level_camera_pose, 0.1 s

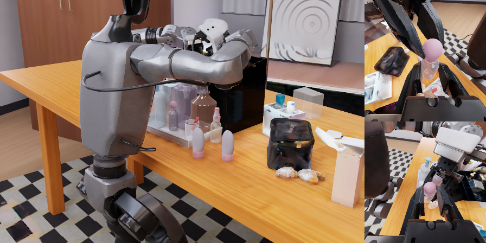R 52 274 1208, -58 47 67, 67 -20 72, 23. L 54 317 1219, 21 51 -83, -98 15 -16, 30. Camera 530, 0 35 94, 100 -1 0
R513569552442547567567480572023 L514579555521551417402515484030

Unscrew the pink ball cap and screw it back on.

R516569553448545573575482564011 L516579556532548418405514472018
